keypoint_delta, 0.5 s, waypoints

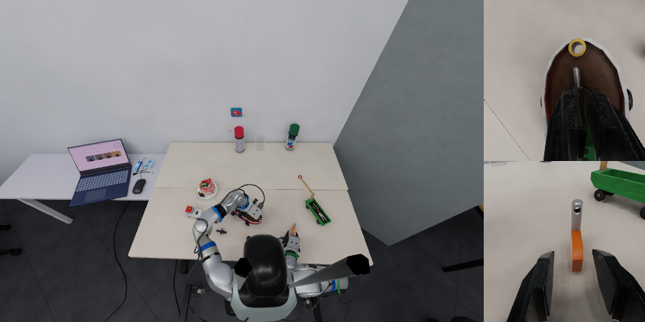R 227 977 305, 26 28 92, 96 0 -27, 36. L 32 900 379, 42 90 -6, -62 24 -75, 9. Camera 1008, -2 78 63, 100 3 0

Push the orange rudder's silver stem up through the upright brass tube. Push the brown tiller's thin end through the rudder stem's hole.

R507513516500500500500500500 L500500500506498506495502493
